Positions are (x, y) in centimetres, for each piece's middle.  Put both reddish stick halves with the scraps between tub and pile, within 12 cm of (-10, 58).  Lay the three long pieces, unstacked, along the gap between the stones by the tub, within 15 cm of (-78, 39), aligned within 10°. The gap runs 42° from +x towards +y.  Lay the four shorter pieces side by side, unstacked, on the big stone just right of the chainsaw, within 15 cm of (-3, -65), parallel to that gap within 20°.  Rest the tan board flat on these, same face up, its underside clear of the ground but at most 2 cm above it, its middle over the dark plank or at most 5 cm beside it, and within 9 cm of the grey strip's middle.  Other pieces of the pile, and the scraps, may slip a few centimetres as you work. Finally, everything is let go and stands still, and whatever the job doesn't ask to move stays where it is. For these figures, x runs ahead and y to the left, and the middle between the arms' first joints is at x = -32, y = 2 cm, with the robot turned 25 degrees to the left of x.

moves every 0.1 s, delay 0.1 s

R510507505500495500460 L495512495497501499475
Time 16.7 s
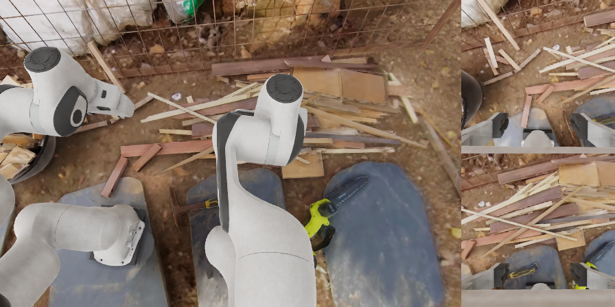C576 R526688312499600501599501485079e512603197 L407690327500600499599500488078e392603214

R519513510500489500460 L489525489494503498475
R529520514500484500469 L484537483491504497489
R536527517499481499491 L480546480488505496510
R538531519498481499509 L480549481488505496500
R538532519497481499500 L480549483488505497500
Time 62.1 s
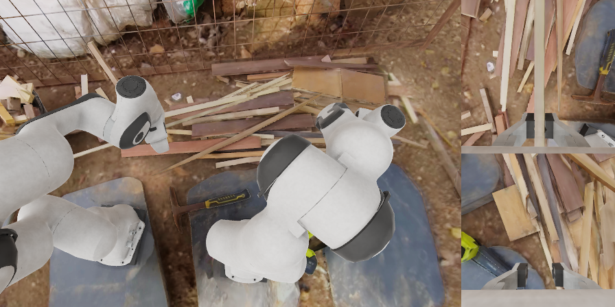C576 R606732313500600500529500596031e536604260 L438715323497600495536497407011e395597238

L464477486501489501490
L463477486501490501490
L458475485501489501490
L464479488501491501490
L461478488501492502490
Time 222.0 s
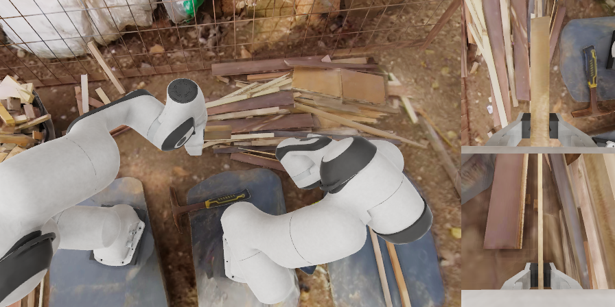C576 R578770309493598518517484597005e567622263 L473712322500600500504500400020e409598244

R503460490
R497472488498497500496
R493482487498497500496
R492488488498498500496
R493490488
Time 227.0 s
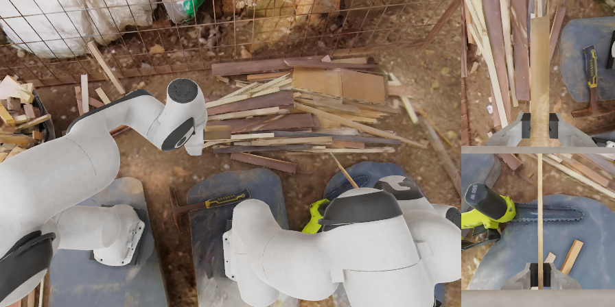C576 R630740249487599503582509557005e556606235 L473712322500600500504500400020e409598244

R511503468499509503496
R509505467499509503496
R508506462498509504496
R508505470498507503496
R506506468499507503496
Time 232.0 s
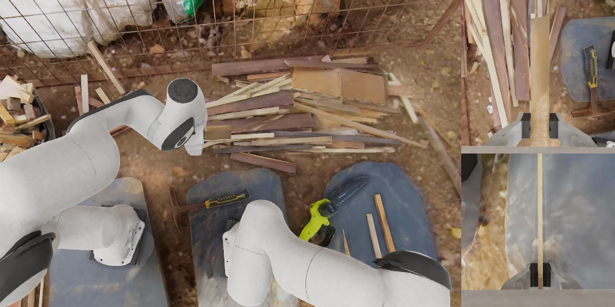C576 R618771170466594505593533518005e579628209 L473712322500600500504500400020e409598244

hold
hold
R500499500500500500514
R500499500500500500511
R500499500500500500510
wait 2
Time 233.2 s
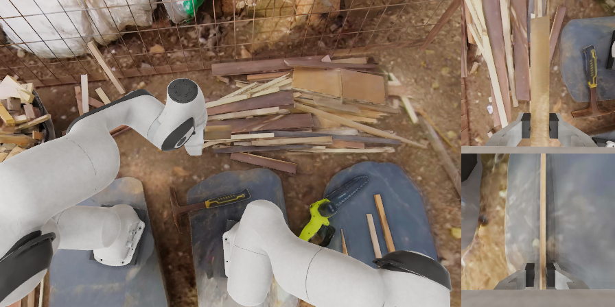C576 R618771170466594505593533518014e579628209 L473712322500600500504500400020e409598244

R516453516500505499500
R517440532500510499500
R513444545500515499500
R506454552500517499500
R498466554500517499500
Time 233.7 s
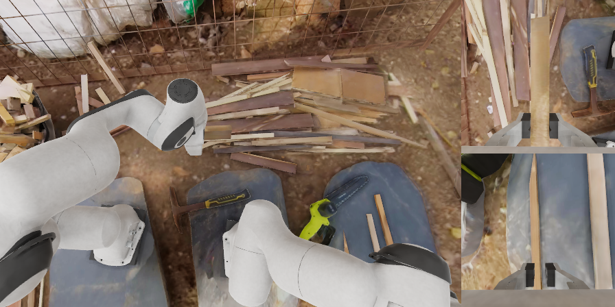C576 R627758176469595508595530512014e575622213 L473712322500600500504500400020e409598244

R492479541500514500500
R490482540500514500500
R492481540499515500500
R495479545499516499500
R495480538499513499500
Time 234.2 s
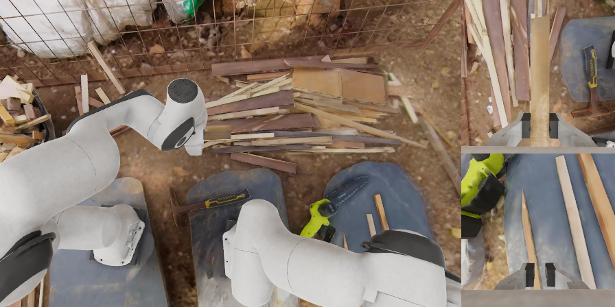C576 R628752192472595513596528497014e569616219 L473712322500600500504500400020e409598244

R496479541499514498500
R496478542499515498500
R496478545498517498500
R495481537498513498500
R494480539498514498500
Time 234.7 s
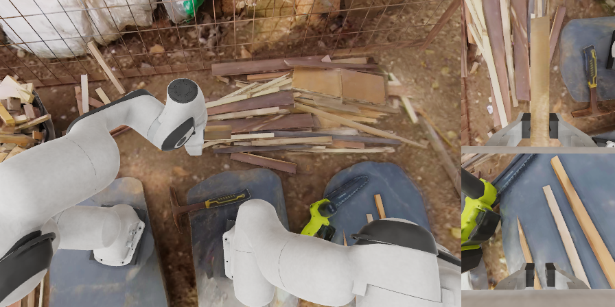C576 R631746206477596517595526482014e565611224 L473712322500600500504500400020e409598244

R494480540498515498500
R494479544498517498500
R493482536498514498500
R491482538498514498500
R490482540498516498500
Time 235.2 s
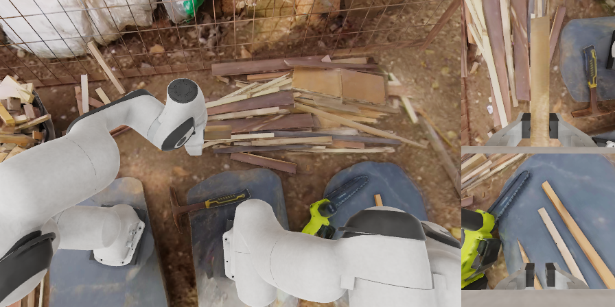C576 R632742221482596519592524468014e560608228 L473712322500600500504500400020e409598244

R489481545498518498500
R489484536499514498500
R486484538498515498500
R484484538498517497500
R482484543498519497500
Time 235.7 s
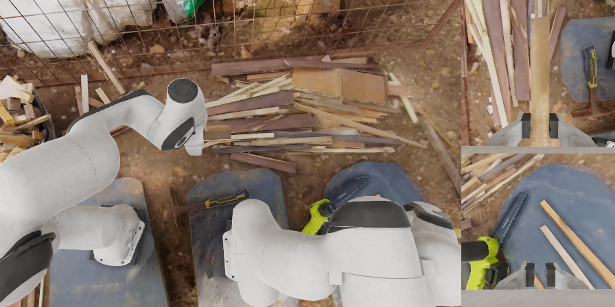C576 R632738235488597521586521453014e555605232 L473712322500600500504500400020e409598244

R483486533498514498500
R481487535498515498500
R480487535498517497500
R479487539498519497500
R474488543498520497500
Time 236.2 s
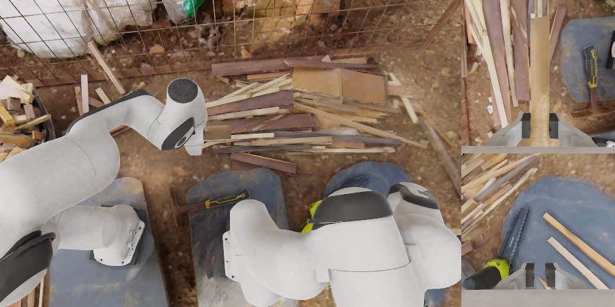C576 R630735249495598521576517437014e550603235 L473712322500600500504500400020e409598244

R471488545498520497500
R471489542498520496500
R469490540497520496500
R468490539497520496500
R468491536497519497500
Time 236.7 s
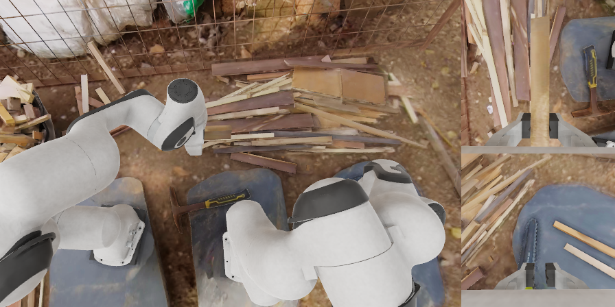C576 R623733266504598519560513421014e544601239 L473712322500600500504500400020e409598244

R466493535497519497500
R465494534496519498500
R465495531496519498500
R462497530497519498500
R460499528497519499500
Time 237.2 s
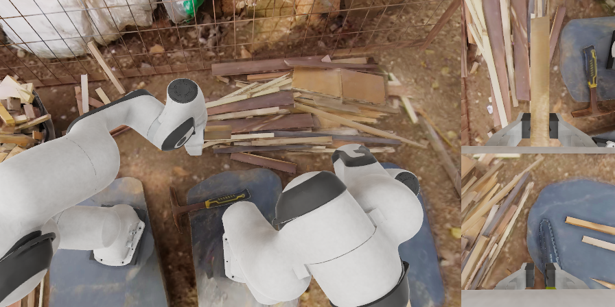C576 R614733281509599514540509409014e540600242 L473712322500600500504500400020e409598244

R459501527498518499500
R456504523498518500500
R454506521499517501500
R452508518499517501500
R463505512499513501500
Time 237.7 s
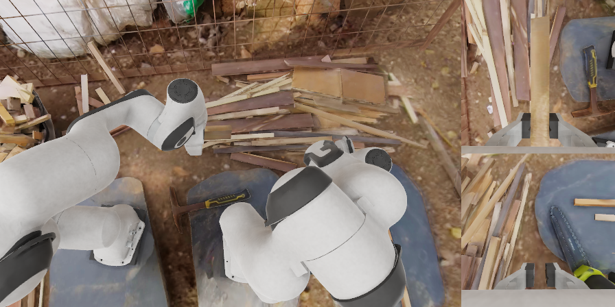C576 R600736292510599509519507402014e538599245 L473712322500600500504500400020e409598244

R462508508500512501500
R460511505501512502500
R454515504501513503500
R461513503501510503500
R459516502502510503500
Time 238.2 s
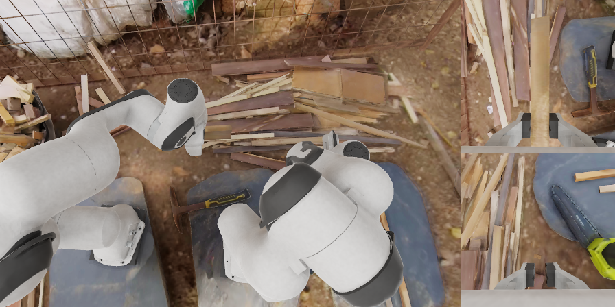C576 R587740297508599508504508400014e536599247 L473712322500600500504500400020e409598244

R458519501503511504500
R454523501504513505500
R461521500503510505500
R462523500502510505500
R466523498502510505500e520510517
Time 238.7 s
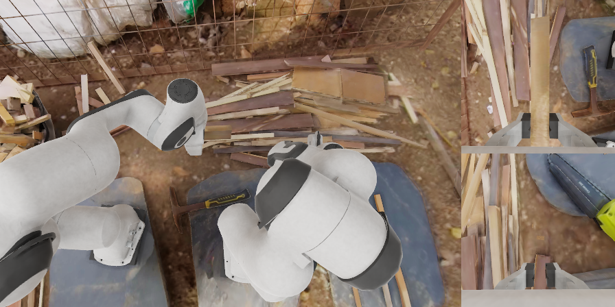C576 R573745299505599511492512401014e536600250 L473712322500600500504500400020e409598244

R467524498503511504500
R468523499503509504500
R475519498502507504500
R482518498501506503500
R487517498501505503500
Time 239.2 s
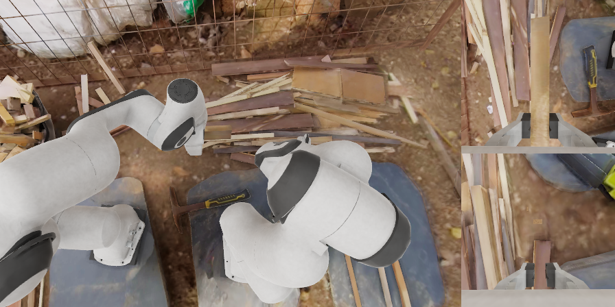C576 R563751299502599514484514402014e542604255 L473712322500600500504500400020e409598244

R489516499501505502500
R489516500501504502500
R490515500501504502500
R490514501501504502500
R491514502501504502500
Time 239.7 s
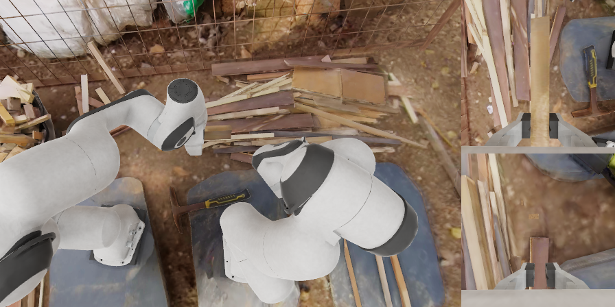C576 R561756298501599515481515403014e548607258 L473712322500600500504500400020e409598244

R492513502501504502500
R493510503500504501500
R495508503500503501500
R496505503e508506506
R496504503
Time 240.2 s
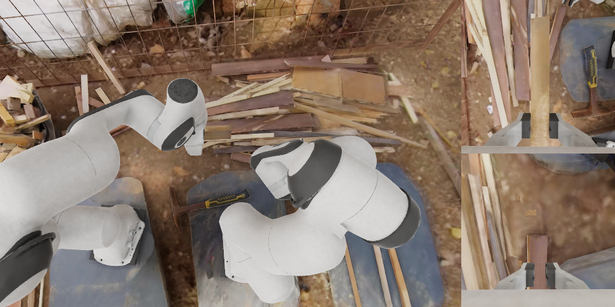C576 R560758298501599515479514403014e551609261 L473712322500600500504500400020e409598244

R496503503
R497503503
R498504501
R499503500
R500502500
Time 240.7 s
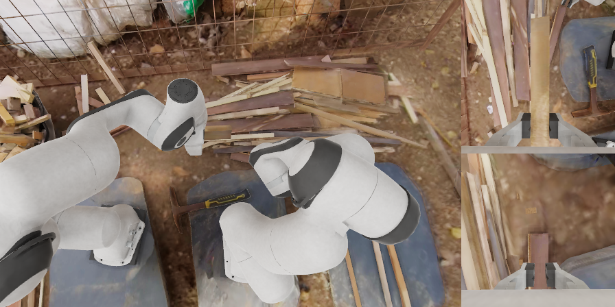C576 R559759299500599515478515404014e551610262 L473712322500600500504500400020e409598244

hold
hold
hold
hold
hold
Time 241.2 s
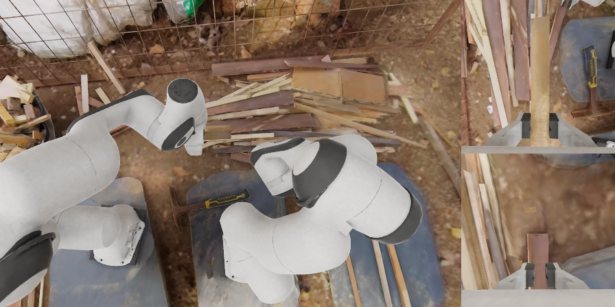C576 R559760299500599515478515404014e553611262 L473712322500600500504500400020e409598244

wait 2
R500499499500500500540
R500499499500500500540
R500499499500500500526
R500499499500500500505
hold
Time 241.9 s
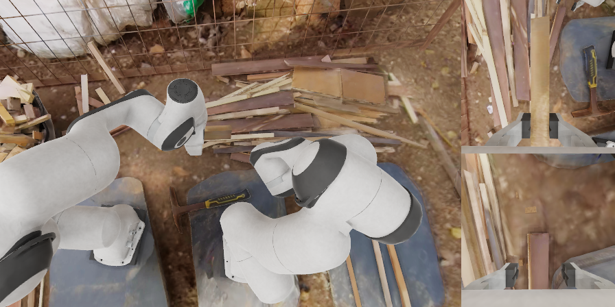C576 R559760299500599515478515404055e553611262 L473712322500600500504500400020e409598244

hold
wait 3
R499509502
R499518503
R499521504
R499526505
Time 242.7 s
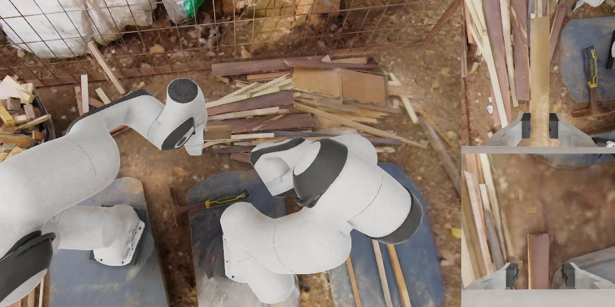C576 R559760299500599515478515404054e554612262 L473712322500600500504500400020e409598244

R499528506
R500527507500501500500
R500525507
R500520506
R501519505
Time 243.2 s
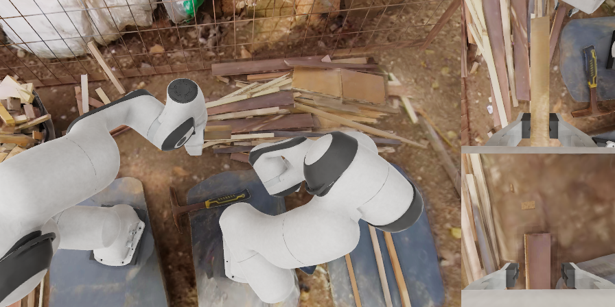C576 R558766300500599516477515404054e560618267 L473712322500600500504500400020e409598244

R501517504
R502517504
R501518504
R501516504
R501513504
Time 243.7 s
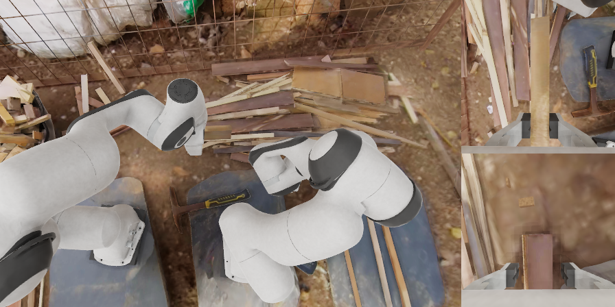C576 R558769300500599516476515404054e563622269 L473712322500600500504500400020e409598244

R501511504
R501509503
R501508503
R501508502
R501508502
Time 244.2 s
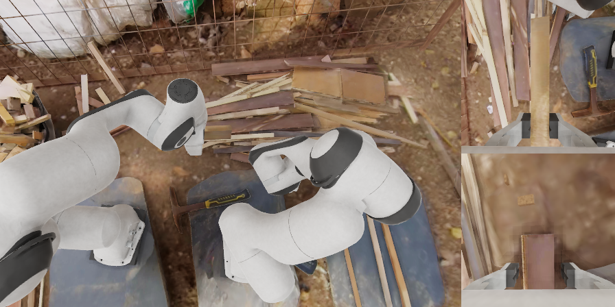C576 R558771300500599516476515404054e564624270 L473712322500600500504500400020e409598244

R500506502
R500504502
hold
hold
R501498500
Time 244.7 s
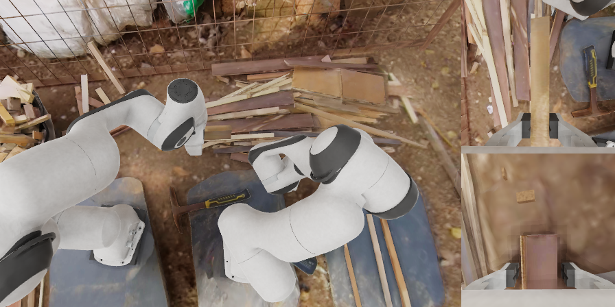C576 R558773301501599515477515404054e565626272 L473712322500600500504500400020e409598244

R501498500
R501498500
R501498500
R501498500
R501498500
R501498500
R501498500
R501498500500500500460
R501498500500500500460
R500498500500500500460
R500498500500500500461
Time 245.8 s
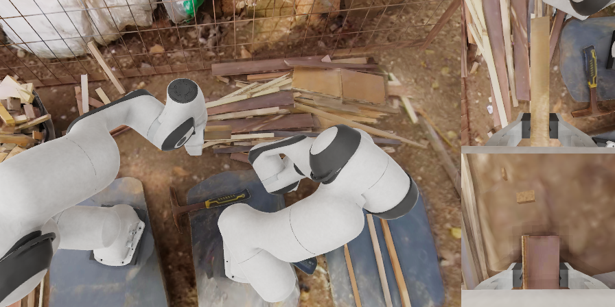C576 R558773301501599515477515404041e565626272 L473712322500600500504500400020e409598244

R500498500500500500461
R510497498500499500490
R519496495
R528495493500498501490
R534493491500497501490
R536482490500497501490
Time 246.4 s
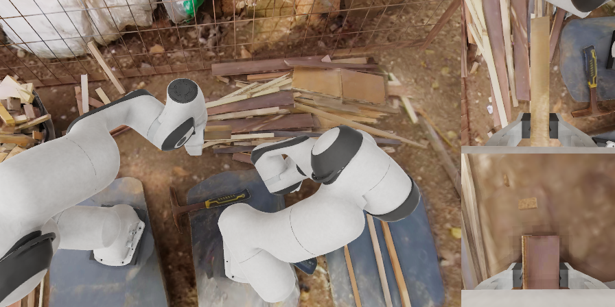C576 R562773300501599515478515404041e565625270 L473712322500600500504500400020e409598244

R534472490500497501490
R522457493500497501490
R512446495499496501490
R503453496499496501490
R496464493499497500490
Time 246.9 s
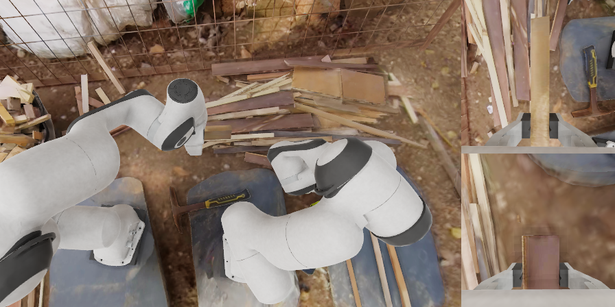C576 R574766300500599516481516403041e563618262 L473712322500600500504500400020e409598244

R493477490
R491488489
R492494490
R493495492
R496494494
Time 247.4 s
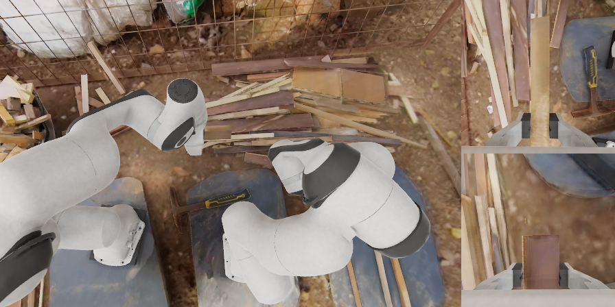C576 R573760299500599516483515403041e556611258 L473712322500600500504500400020e409598244

R498494497
R499494499
R499495500
R499498501
hold
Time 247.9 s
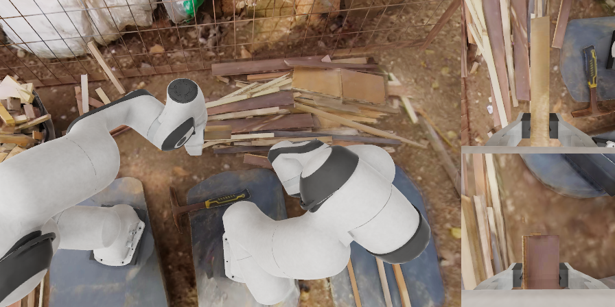C576 R572758297499599515483515403041e555610257 L473712322500600500504500400020e409598244

hold
R500502501
R500502501
R500502501
R500502501
R500502501
R500502501
R500502501
R513495500500504501490
R526488499500508501490
R527487499500507500490
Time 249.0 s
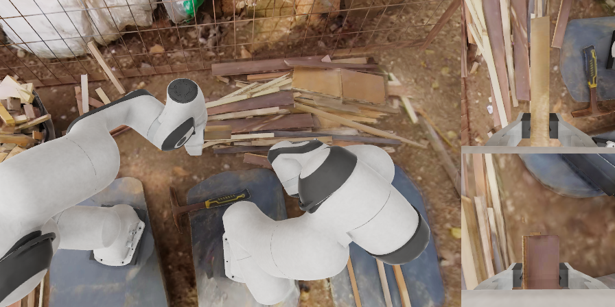C576 R573758297499599515481515403041e554609256 L473712322500600500504500400020e409598244

R537481496500509500490
R540476494499511500490
R544473493499513500490
R535477495500510499490
R535477493500510499490
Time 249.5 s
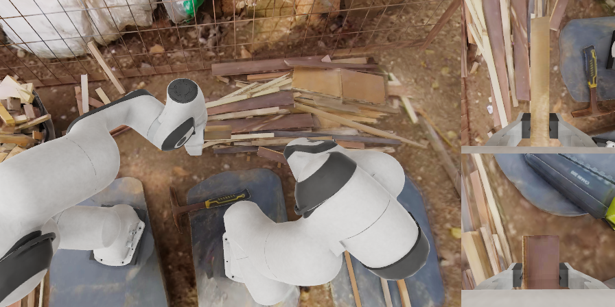C576 R585753296500599514469514406041e551606252 L473712322500600500504500400020e409598244

R534478491500511500490
R539477487500514501490
R531481490500511500490
R532481487500511500490
R532482484500512500490
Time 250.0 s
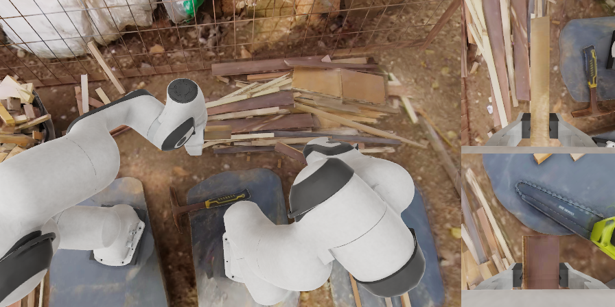C576 R598747291502599514455513411041e548604248 L473712322500600500504500400020e409598244

R535482479500514500490
R528485483500510500490
R528486479500511500490
R529487475500512501490
R532487469500514501490
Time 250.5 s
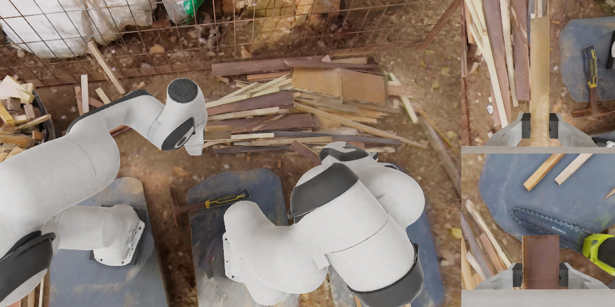C576 R608743284504599513443513419041e547603246 L473712322500600500504500400020e409598244

R526488475500510501490
R525490472500510500490
R524491470500511500490
R525492465500513500490
R520493472500510501490
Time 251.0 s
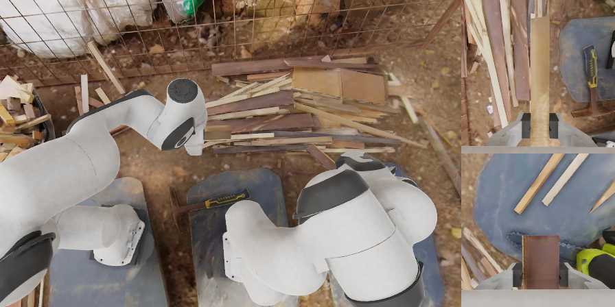C576 R618741273505599512431512429041e548603242 L473712322500600500504500400020e409598244

R520494469501510501490
R520496467501510501490
R522497462501512501490
R518498471501509500490
R518500469501509501490
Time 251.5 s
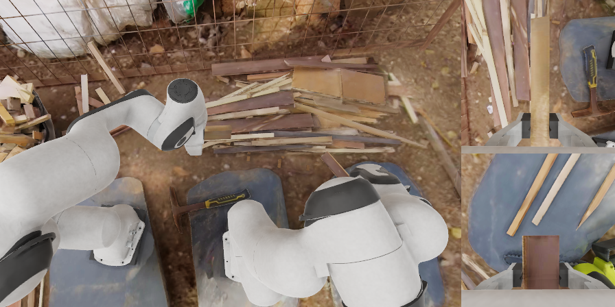C576 R624740259505599510422511439041e550603239 L473712322500600500504500400020e409598244

R518502467501509501490
R519504462501511501490
R517505470501508501490e512505499
R516508468501508501490e515507499
R516511466502508501490
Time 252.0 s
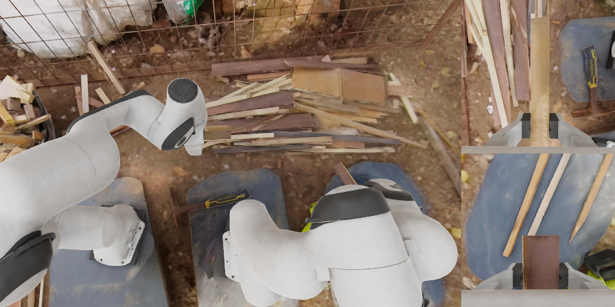C576 R628739245506599509415510449041e551603236 L473712322500600500504500400020e409598244

R517513462502508501490
R515511471502505501490
R515513467501505501490
R514513464502505500490
R514515458502505500490
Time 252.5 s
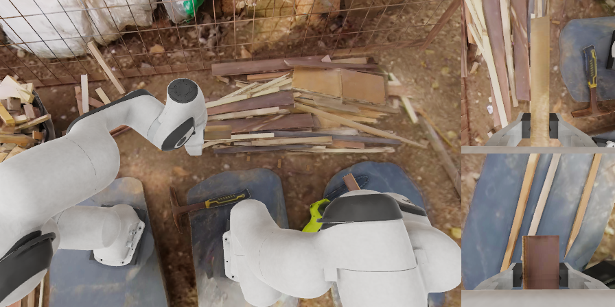C576 R631742233506599509410509458041e554605234 L473712322500600500504500400020e409598244

R512513467502503500490
R511514464501503500490
R510515464502504500490
R509517459502504500490
R509515467502503500490
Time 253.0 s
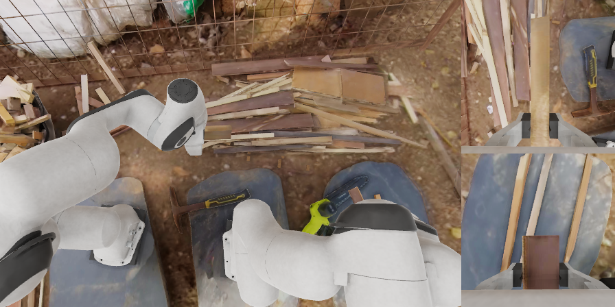C576 R633745219506599508407508465041e558607230 L473712322500600500504500400020e409598244

R509516464502503500490
R509517463502503500490
R509518458502504500490
R508515466
R509516464502503500490
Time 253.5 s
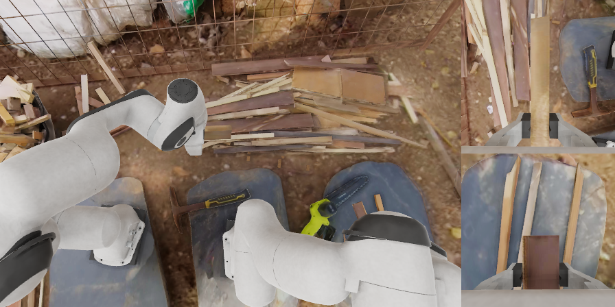C576 R633749205505600508404507471041e563610225 L473712322500600500504500400020e409598244

R509517462502503500490
R509518458502503499490
R509515466
R508517464502502499490
R509518462502503500490
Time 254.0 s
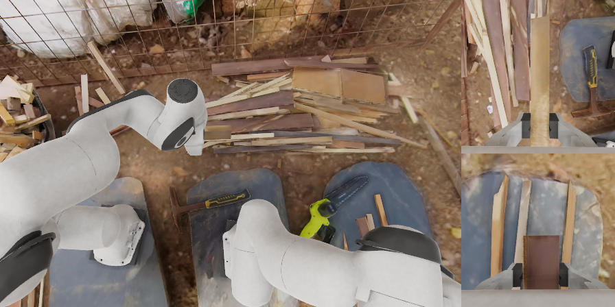C576 R633753191505600508403507477041e567614220 L473712322500600500504500400020e409598244

R509519457502504500490
R509516467502503499490
R509523471
R509527478502501498490
R509529481e523525490
